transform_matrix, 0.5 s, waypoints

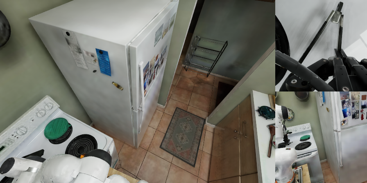R 614 68 30, 3 -4 -100, -70 -71 1, 5. Camera -2 -45 1056, 24 -59 -77, -93 -38 1
matrix: 0.714 -0.700 0.028 0.614 -0.699 -0.715 -0.037 0.068 0.046 0.007 -0.999 0.030; gripper: 0.005

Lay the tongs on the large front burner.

matrix: 0.564 -0.825 -0.013 0.494 -0.826 -0.564 0.002 -0.131 -0.009 0.010 -1.000 0.066; gripper: 0.000
